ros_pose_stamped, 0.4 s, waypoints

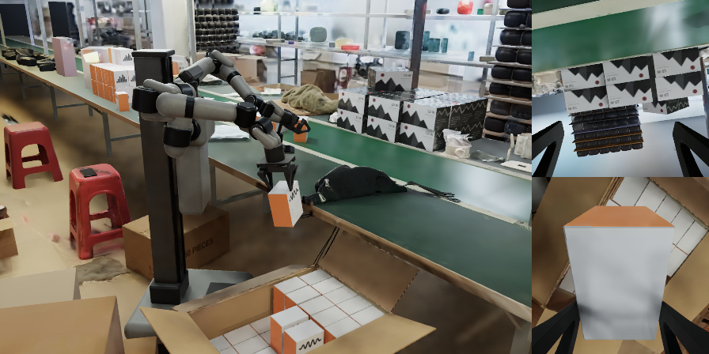R 356 -378 580, 18 3 -98, 94 -30 16, 61. L 394 284 610, 66 62 -43, -62 77 16, 88. Camera 455 -1688 1092, -10 93 -34, 99 11 0
right_pose: {position: {x: 0.3562, y: -0.3781, z: 0.5799}, orientation: {x: 0.802, y: 0.590, z: 0.079, w: 0.042}}
right_gripper: {position: 0.0613}
left_pose: {position: {x: 0.3941, y: 0.2844, z: 0.6103}, orientation: {x: -0.241, y: 0.811, z: 0.238, w: 0.476}}
left_gripper: {position: 0.0881}

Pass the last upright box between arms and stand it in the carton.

right_pose: {position: {x: 0.3340, y: -0.4414, z: 0.4378}, orientation: {x: 0.917, y: 0.398, z: 0.017, w: 0.006}}
right_gripper: {position: 0.0210}
left_pose: {position: {x: 0.3865, y: 0.4043, z: 0.5863}, orientation: {x: -0.458, y: 0.735, z: 0.289, w: 0.407}}
left_gripper: {position: 0.0900}
